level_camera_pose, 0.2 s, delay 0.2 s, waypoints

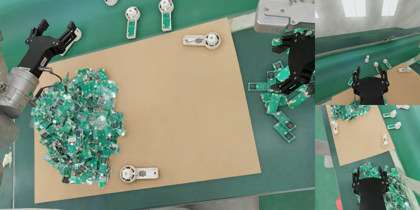R 78 564 219, -55 83 7, 14 0 99, 70. L -381 502 343, 23 29 93, 97 -3 -24, 71. Camera 701, -27 93 27, 96 28 0
R520641305445583507514500599070 L405625336523529593597497476071

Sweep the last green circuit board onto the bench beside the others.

done
